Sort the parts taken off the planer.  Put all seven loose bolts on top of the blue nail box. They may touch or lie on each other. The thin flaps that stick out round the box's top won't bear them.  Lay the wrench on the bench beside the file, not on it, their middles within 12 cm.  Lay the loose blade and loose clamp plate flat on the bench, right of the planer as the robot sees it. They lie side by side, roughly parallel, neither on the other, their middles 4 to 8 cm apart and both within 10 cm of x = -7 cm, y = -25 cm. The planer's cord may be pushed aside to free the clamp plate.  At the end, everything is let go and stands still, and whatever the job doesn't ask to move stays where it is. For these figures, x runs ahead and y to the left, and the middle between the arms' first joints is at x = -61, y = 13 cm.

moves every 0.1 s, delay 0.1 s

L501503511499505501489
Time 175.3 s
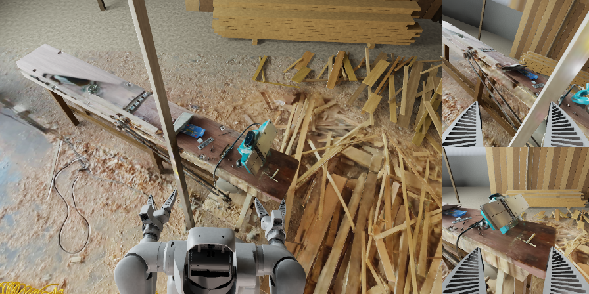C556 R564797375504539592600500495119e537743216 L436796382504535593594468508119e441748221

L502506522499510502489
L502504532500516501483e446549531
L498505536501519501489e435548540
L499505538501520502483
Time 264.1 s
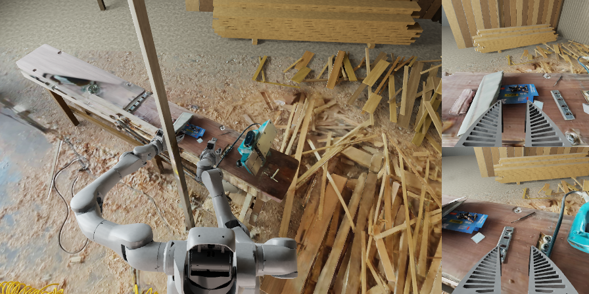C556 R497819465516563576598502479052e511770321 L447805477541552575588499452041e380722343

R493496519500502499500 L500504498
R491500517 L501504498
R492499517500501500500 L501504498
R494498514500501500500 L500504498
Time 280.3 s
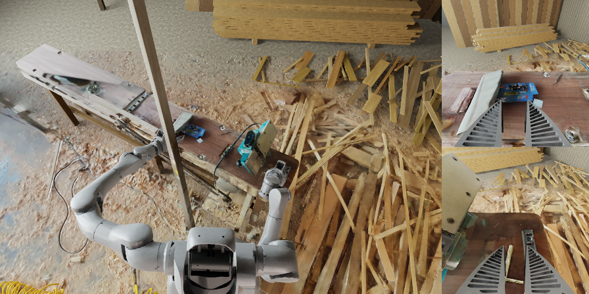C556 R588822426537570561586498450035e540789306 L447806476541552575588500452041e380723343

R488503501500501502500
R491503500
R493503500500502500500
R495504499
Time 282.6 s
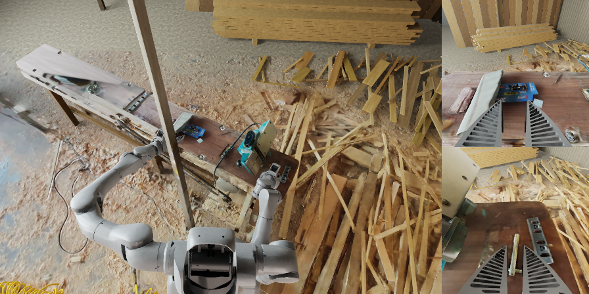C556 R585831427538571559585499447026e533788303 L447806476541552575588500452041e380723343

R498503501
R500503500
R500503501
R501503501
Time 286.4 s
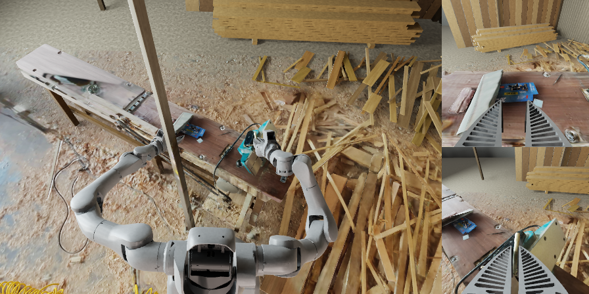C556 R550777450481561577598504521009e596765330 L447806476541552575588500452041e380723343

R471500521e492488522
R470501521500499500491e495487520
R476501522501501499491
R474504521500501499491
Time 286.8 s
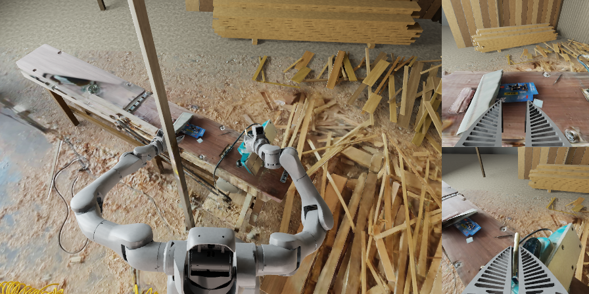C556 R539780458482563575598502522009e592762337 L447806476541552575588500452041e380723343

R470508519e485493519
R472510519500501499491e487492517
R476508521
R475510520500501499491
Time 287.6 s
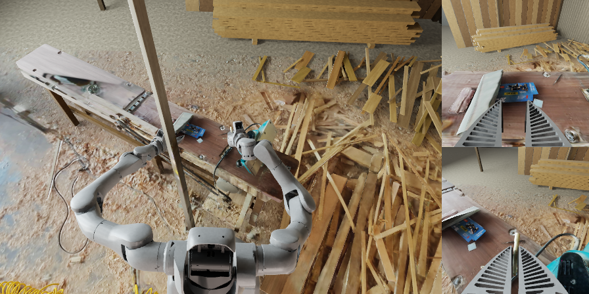C556 R519794472484566573598500521009e576761349 L447806476541552575588500452041e380723343

R475520516499499499491
R476520516499499499491
R477520515
R477521515499499500491
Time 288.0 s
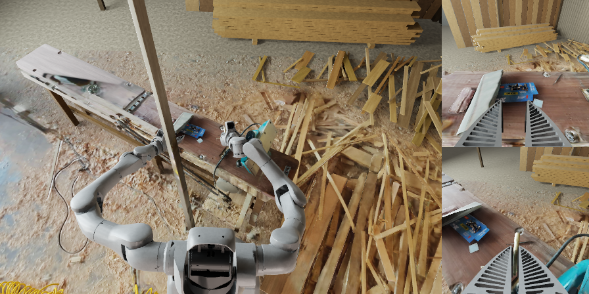C556 R510805478484568571598499522009e567760353 L447806476541552575588500452041e380723343

R477522514
R479522515499499500491
R479523514499498499491
R480523515499498499491
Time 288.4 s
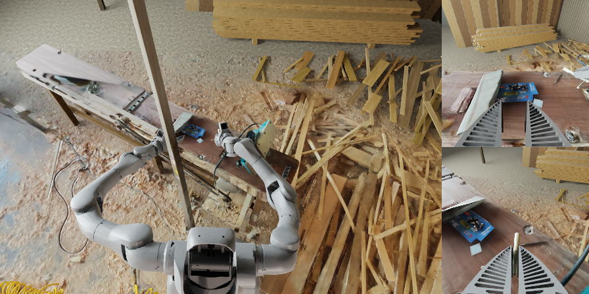C556 R502816484483570569597499524009e558758355 L447806476541552575588500452041e380723343

R481521514
R488512509
R490511506500499500491
R491513507e481497500
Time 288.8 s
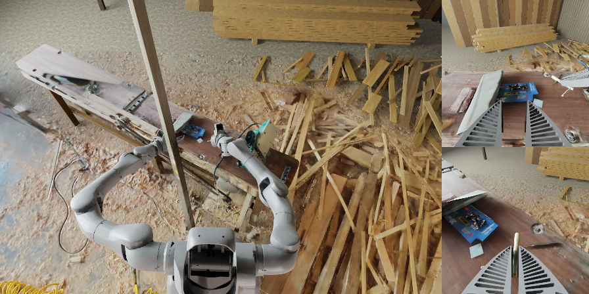C556 R498823487483571568597499525009e551756357 L447806476541552575588500452041e380723343

R492513507e480497500
R491512503
R495508501
R497505501
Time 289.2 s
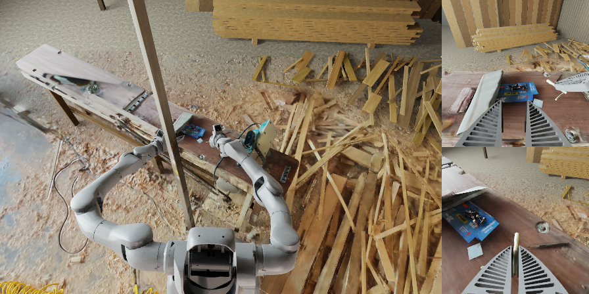C556 R496827488482571568597500525009e547756357 L447806476541552575588500452041e380723343

R498506502
R498506501
R498505501
R498506501
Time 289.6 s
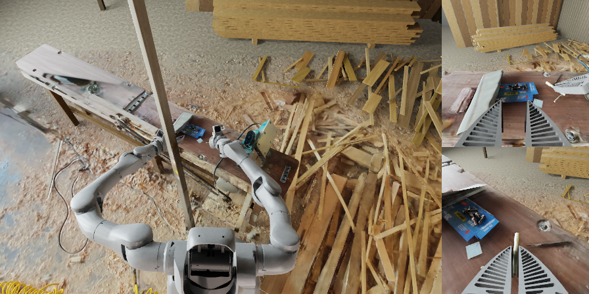C556 R496829489482571568597500525009e546756356 L447806476541552575588500452041e380723343

R499507501
R498506500
R498504500
R498502500
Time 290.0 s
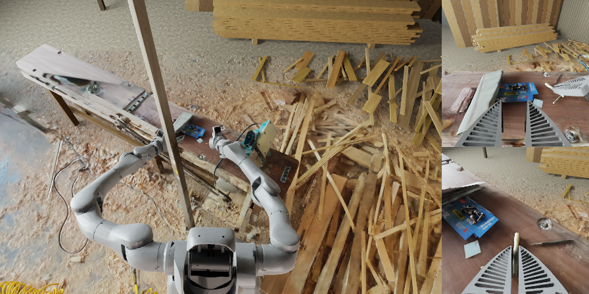C556 R496831489482571568597500525009e545756356 L447806476541552575588500452041e380723343

R499502500
hold
hold
hold
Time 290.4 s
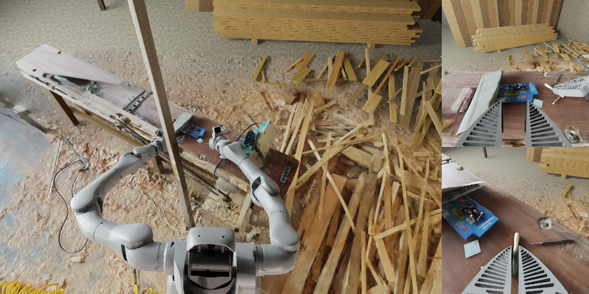C556 R496831489482571568597500525009e544756356 L447806476541552575588500452041e380723343

hold
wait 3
R500500500499500500516
R500500500499500500516
R500500500500500499514
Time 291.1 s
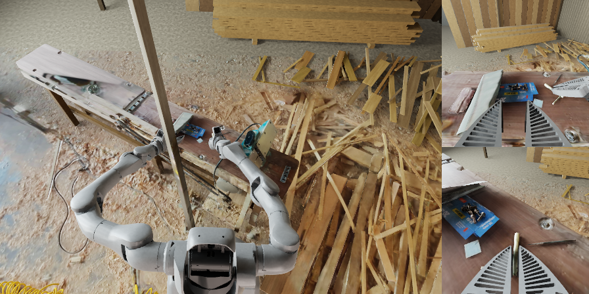C556 R495831489482570569597499526021e544756356 L447806476541552575588500452041e380723343

R500500500500500500500
R500500500
hold
R502502500
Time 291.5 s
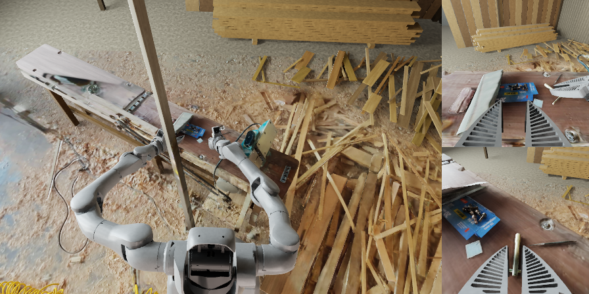C556 R495832489482571569597499526023e544756356 L447806476541552575588500452041e380723343

hold
hold
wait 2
R502488499500501500500
R502477498500502500500
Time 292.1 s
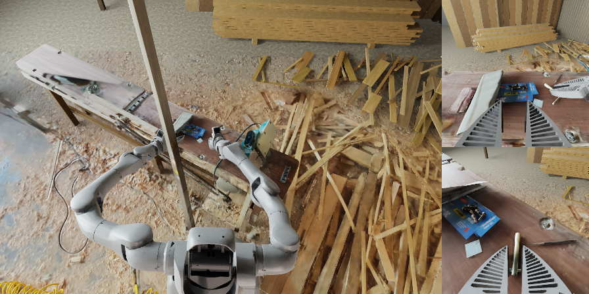C556 R496830489483570569597499525023e545757355 L447806476541552575588500452041e380723343

R506477490501508500495
R510484484502513500495
R512494475502515501493
R515498472503517501500
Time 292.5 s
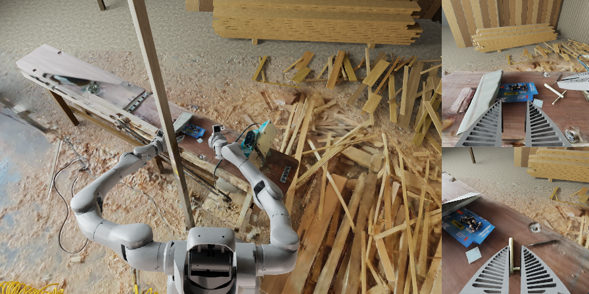C556 R501821483497567574600498506016e547764350 L447806476541552575588500452041e380723343

R519501471502516501495
R519503471501515502500
R518503476501513502500e464525461
R510509475499509501500
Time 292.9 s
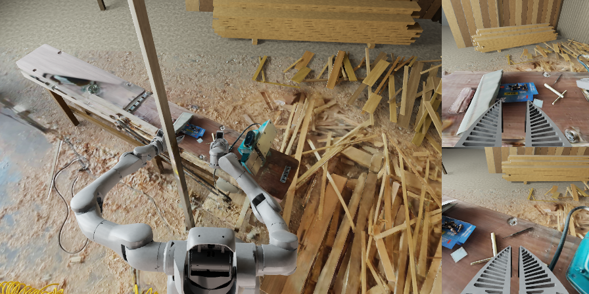C556 R512819475513564576599498484012e539772339 L447806476541552575588500452041e380723343

R504514471497510502500
R510508476499513501500e451502466
R505509475499513502500
R503508479499511503500
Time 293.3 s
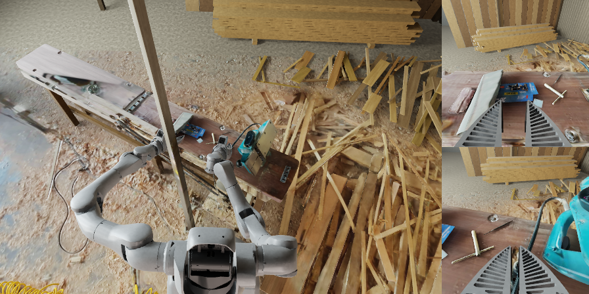C556 R517821468526563573595498468012e525774330 L447806476541552575588500452041e380723343

R505505485499510503500
R504503491499507502500
R502504493499504501500
R505504493499504500500
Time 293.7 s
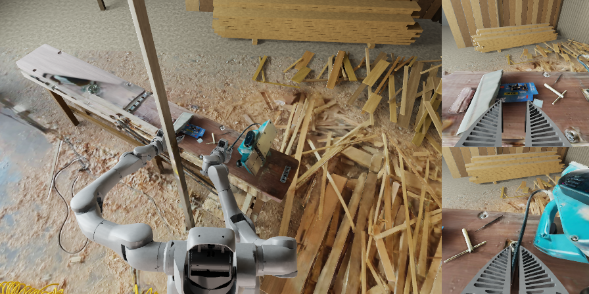C556 R519821464532564570591499459012e516772325 L447806476541552575588500452041e380723343

R506504493500504500500
R504504494500503501500
R505504495
R506503496499503501500
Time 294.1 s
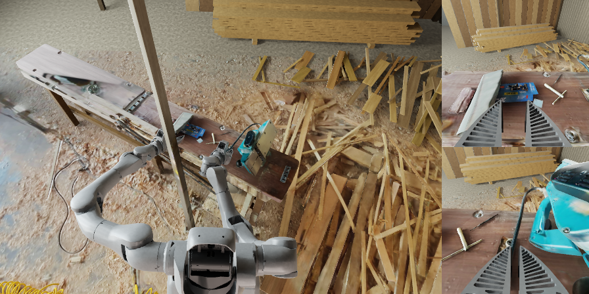C556 R520823462534564569590500456012e514771323 L447806476541552575588500452041e380723343

R507502496500503500500
R504502496500503500500
R503502497
R501502498
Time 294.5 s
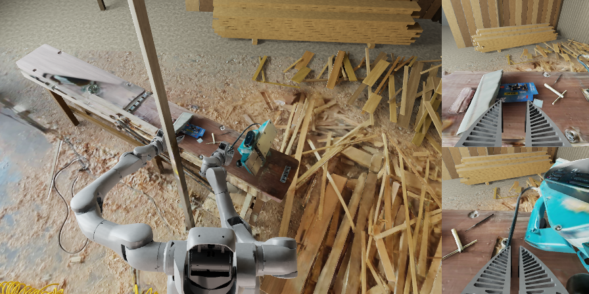C556 R522823461536564568588499453012e513771322 L447806476541552575588500452041e380723343

R502502498
R502502499
hold
hold
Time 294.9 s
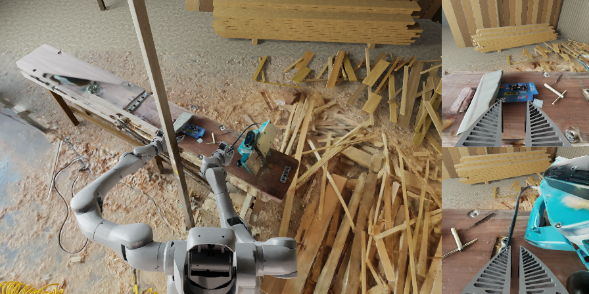C556 R522824460536564567588499453012e512771322 L447806476541552575588500452041e380723343

R502499500
R502499500
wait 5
R501504502
R502509504
R503510505
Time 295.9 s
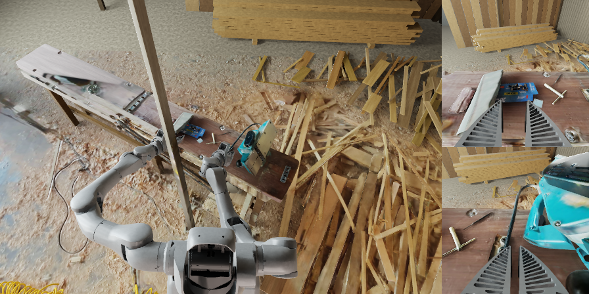C556 R522825460537565567588499453012e512771323 L447806476541552575588500452041e380723343

R504508506
R503506505
R502504505
R501502504
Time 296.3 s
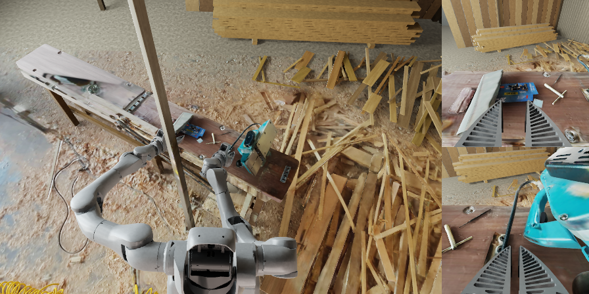C556 R523829462537565567588499453012e513771323 L447806476541552575588500452041e380723343

R501500503
R497499504
R493498506
R490497507501499501508
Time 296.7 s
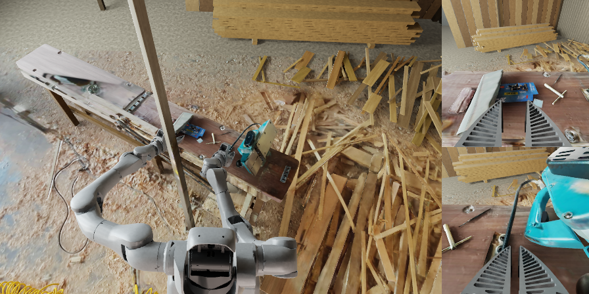C556 R522829463537565567588499453013e513770325 L447806476541552575588500452041e380723343

R489497507501500501508
R488498507500500501513
R489498507500500500509
R490497506501500500513
